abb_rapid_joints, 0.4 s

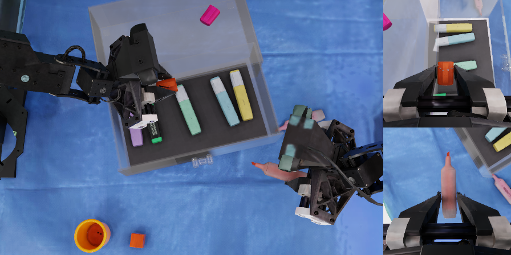R joints 20 -12 41 -15 41 51, -92 -150 138, 4 41 -91, 94 -31 -10, 24. L joints 8 -7 47 47 6 -50, 72 70 126, 19 -68 -70, -97 -24 -3, 25. Camera -166 1 782, 23 3 -97, 1 -100 -3
T_ROB_R: MoveAbsJ [20.3,-11.9,41.5,-14.6,40.8,50.6], vmax, fine, tool0;
T_ROB_R: g_MoveTo 24.2;
T_ROB_L: MoveAbsJ [7.9,-7.1,47.0,47.3,6.2,-50.3], vmax, fine, tool0;
T_ROB_L: g_MoveTo 24.9;

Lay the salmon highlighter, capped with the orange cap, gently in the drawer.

T_ROB_R: MoveAbsJ [7.5,-5.0,34.5,-6.5,38.3,24.2], vmax, fine, tool0;
T_ROB_R: g_MoveTo 0.0;
T_ROB_L: MoveAbsJ [2.3,-10.4,48.6,25.6,6.1,-27.4], vmax, fine, tool0;
T_ROB_L: g_MoveTo 0.0;
